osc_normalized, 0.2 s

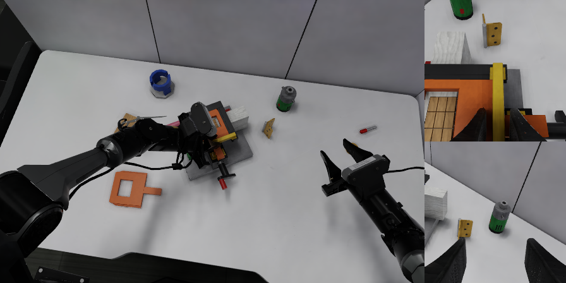R 397 -273 201, 82 48 -31, 55 -81 20, 48. L 411 2 117, 35 -62 -70, -85 -52 3, 19. Camera 101 -46 870, 38 6 -92, 16 -99 0

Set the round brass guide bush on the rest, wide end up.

[0.065, -0.073, -0.080, 0.021, 0.048, -0.051, 0.03, -0.004, 0.000, 0.000, 0.000, 0.000, 0.000, 0.51]
